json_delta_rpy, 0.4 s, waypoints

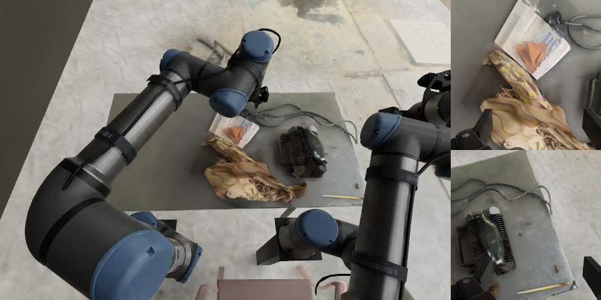R 260 -498 420, 45 -12 -88, -27 -96 -1, 88. L 377 -54 347, 23 1 -97, 16 -99 2, 88. Camera -147 30 993, 49 -3 -87, -2 -100 2

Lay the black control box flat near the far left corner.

{"right": {"position": {"x": 0.1, "y": 0.0, "z": 1.0}, "rotation": {"roll": -0.1, "pitch": -0.1, "yaw": 0.0}}, "left": {"position": {"x": 0.3, "y": -177.8, "z": -37.5}, "rotation": {"roll": -0.7, "pitch": 6.8, "yaw": 3.6}}}
